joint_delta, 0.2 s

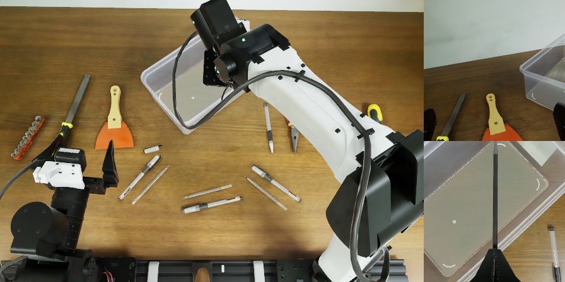R joints 32 109 95 -51 16 31, 415 -42 184, 50 0 -87, -4 -100 -2, 2. L joints -3 1 1 -6 0 6, 241 237 192, 99 -5 -9, -6 -99 -11, 93. Camera 39 -1 747, 36 -1 -93, 1 -100 1

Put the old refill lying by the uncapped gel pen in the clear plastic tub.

R523691730401535613498
